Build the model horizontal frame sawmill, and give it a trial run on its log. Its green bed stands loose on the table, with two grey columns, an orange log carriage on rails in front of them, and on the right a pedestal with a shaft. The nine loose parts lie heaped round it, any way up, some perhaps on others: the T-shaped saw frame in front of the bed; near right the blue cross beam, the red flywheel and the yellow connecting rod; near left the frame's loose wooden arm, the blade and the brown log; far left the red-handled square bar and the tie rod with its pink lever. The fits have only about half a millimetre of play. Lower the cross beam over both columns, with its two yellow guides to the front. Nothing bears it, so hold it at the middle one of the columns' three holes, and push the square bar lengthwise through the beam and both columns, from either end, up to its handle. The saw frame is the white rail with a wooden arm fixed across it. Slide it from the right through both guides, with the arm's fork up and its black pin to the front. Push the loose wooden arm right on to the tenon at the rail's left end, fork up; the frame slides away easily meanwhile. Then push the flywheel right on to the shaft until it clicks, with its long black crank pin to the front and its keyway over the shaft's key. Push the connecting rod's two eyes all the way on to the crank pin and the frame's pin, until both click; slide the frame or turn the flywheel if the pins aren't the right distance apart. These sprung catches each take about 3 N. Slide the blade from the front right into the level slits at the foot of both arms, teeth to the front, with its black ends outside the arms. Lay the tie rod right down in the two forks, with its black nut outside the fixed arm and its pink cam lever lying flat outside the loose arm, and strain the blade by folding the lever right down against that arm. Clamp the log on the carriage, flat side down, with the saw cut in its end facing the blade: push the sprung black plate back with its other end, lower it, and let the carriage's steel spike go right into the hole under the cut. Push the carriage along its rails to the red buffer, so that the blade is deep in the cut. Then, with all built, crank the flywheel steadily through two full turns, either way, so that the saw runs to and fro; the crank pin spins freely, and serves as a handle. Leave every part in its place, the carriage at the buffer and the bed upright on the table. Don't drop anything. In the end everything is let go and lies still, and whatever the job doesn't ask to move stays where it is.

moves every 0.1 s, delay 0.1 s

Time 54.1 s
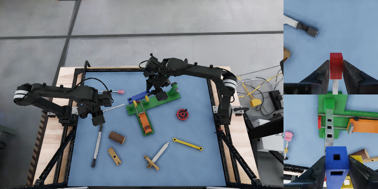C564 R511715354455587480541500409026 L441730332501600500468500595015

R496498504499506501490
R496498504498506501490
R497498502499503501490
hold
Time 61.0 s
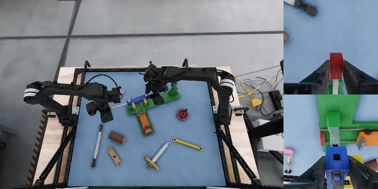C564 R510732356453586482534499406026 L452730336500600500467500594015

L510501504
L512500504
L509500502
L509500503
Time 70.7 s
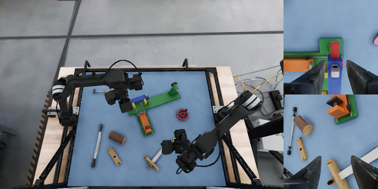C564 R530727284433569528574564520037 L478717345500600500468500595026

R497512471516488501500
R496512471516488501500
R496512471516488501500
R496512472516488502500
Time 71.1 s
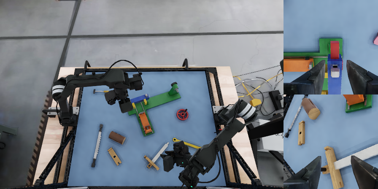C564 R529732275427562530568559544037 L478717345500600500468500595026

R496513476513489497500
R496512479510490492500
R496511484507493486500
R497513488505495482500
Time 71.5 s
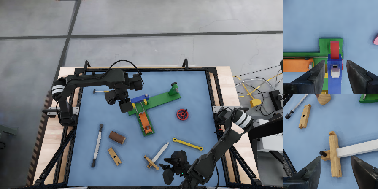C564 R527736265427562529563546562037 L478717345500600500468500595026

R496512489504495481500
R496511491504495482500
R497507493503497488500
R498506495502498490500
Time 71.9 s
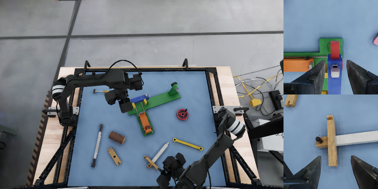C564 R526741262442576529568525569037 L478717345500600500468500595026

R498506495502498490500
R499506495502498490500
R499505496502498492500
R499503497501498495500
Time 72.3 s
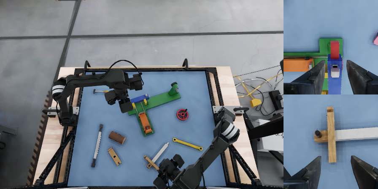C564 R526743260453583531569513571037 L478717345500600500468500595026

R499503497501498496500
R499503497501499495500
R499503496501499494500
R499503497501499494500
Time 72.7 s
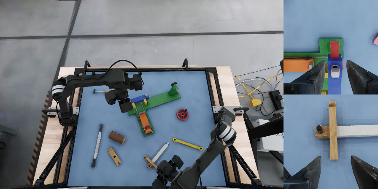C564 R526745258459586531569507572037 L478717345500600500468500595026

R499502498500499497500
hold
hold
hold
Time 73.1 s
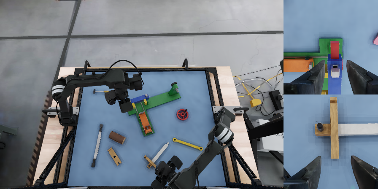C564 R525745258461587531568505573037 L478717345500600500468500595026

hold
R499504501500500500488
R497508502500500500488
R494512505501500500492
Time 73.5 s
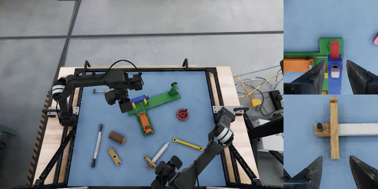C564 R525747258461587531568505573027 L478717345500600500468500595026

R493512504
R495509503
R496507502
R497507503
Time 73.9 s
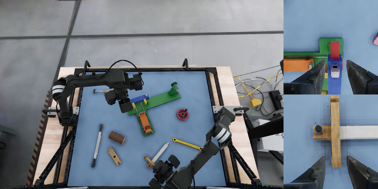C564 R523750260461587531568505573026 L478717345500600500468500595026

R497507503
R498506502
R498503502
R499504501
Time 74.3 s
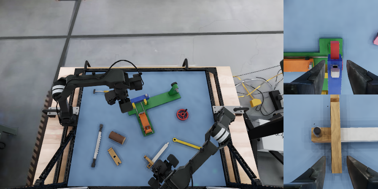C564 R522752261461586531568505573026 L478717345500600500468500595026

R498505501
R498505502
R498504501
R499502501
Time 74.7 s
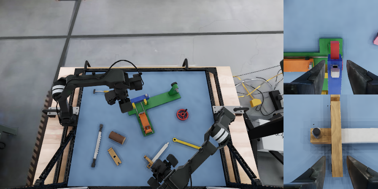C564 R521754261461586531568505573026 L478717345500600500468500595026

hold
hold
hold
hold
R500500500500500500474
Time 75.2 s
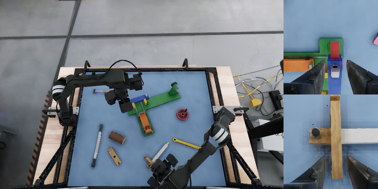C564 R521754261461586531568504573026 L478717345500600500468500595026

R499500500500500500474
R500500500500500500486
R500499500500500500489
R500500500500500500489
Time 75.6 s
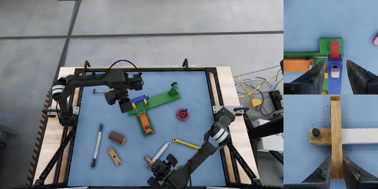C564 R521754261461586531568505573012 L478717345500600500468500595026

R500500500500500500489
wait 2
R500498500
R500497500
R500487500
R500478500
R500473500
R500473500
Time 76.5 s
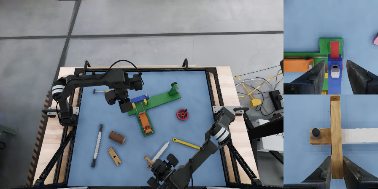C564 R521748261461586531568505573012 L478717345500600500468500595026

R500484500
R500494501
hold
hold
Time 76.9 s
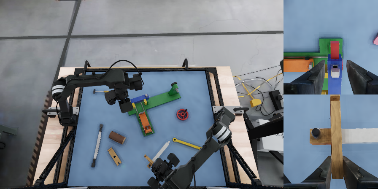C564 R521743261461586531568505573012 L478717345500600500468500595026

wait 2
R507493509501498497490
R513485519501495494490
R520477531503493491490
R524472538504491489490
R525469540503491489490
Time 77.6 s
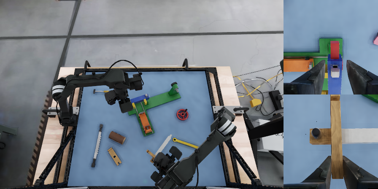C564 R528734272468590531562495579012 L478717345500600500468500595026

R526470540504491489490
R527469540504491489490
R527470541504490489490
R526470540504490489490
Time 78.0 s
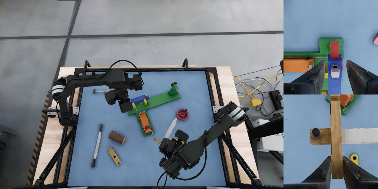C564 R537723286477592532551484585012 L478717345500600500468500595026

R526471540504490489490
R521478533506489491490
R515486528508488493490
R507495520510485496490
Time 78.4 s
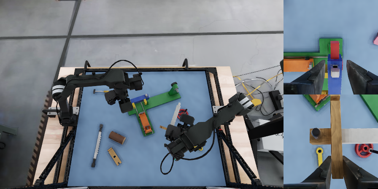C564 R546712301485592536532471590012 L478717345500600500468500595026

R503500516512484498490
R501503514513484499490
R501503513513484499490
R501503513513485498490
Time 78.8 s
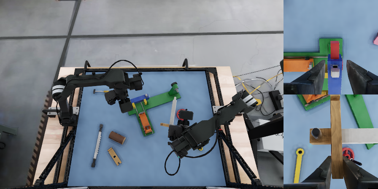C564 R547712308478586546511455589012 L478717345500600500468500595026

R500503513514485497490
R501503513514485497490
R501503513514485497490
R501503513514486496490
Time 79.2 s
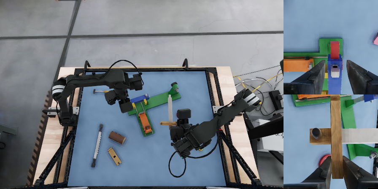C564 R547714313470578556490440579012 L478717345500600500468500595026

R500502514515487496490
R501502513516487495490
R501503513516487495490
R501503513515488495490
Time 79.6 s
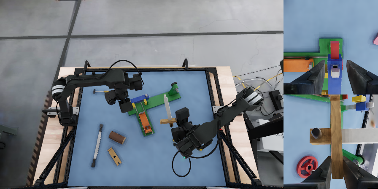C564 R548715318464567565472426561012 L478717345500600500468500595026

R501502512514489495490
R501502512515490494490
R501503513516490493490
R501503513517490493490
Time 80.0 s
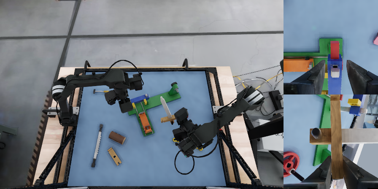C564 R548716322459558570460419543012 L478717345500600500468500595026

R501502513517490493490
R501502514517491493490
R500502513517492493490
R501503513517493492490
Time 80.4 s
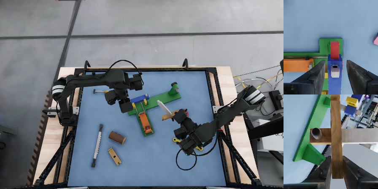C564 R548717328453544577446417514012 L478717345500600500468500595026

R501502513517493492490
R501503513517493491490
R501503513516494491490
R500502516513495488490
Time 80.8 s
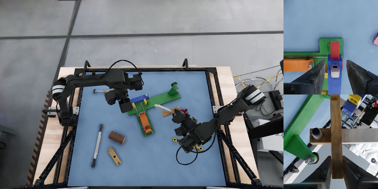C564 R548718332450533580437423493012 L478717345500600500468500595026

R500501518509495486490
R500501519506496482490
R500502520504496481490
R499502520503497481490
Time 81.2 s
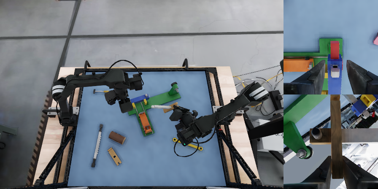C564 R548719339452534581423439480012 L478717345500600500468500595026

R499502521504496480490
R500502521504497480490
R500502520503496480490
R500501520503496481490
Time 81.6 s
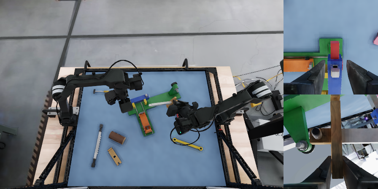C564 R548720348459542581411464473012 L478717345500600500468500595026

R499501520503496481490
R499502520503497483490
R498503518502498486490
R498503515502498489490
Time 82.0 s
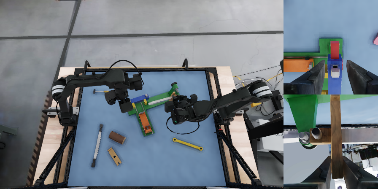C564 R548721357467549580406491467012 L478717345500600500468500595026

R499501508501499494490
R499502506
R498503507500500499490
R498503507
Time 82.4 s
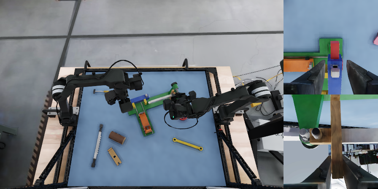C564 R547722359469551580406496466012 L478717345500600500468500595026

R498503505501500499490
R499502505
R499502505500500499490
R499502505
